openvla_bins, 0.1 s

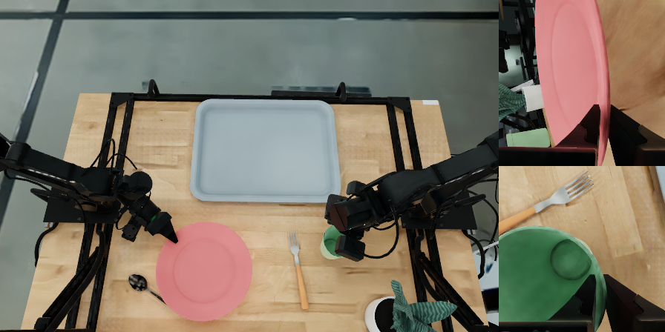R 233 155 912, -22 42 88, 30 -83 47, 5. L -199 193 963, 64 74 22, -37 5 93, 4. Camera 1043, 0 -40 -92

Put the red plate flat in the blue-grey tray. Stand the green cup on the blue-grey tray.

128 128 128 128 127 128 0 129 127 128 128 128 127 0
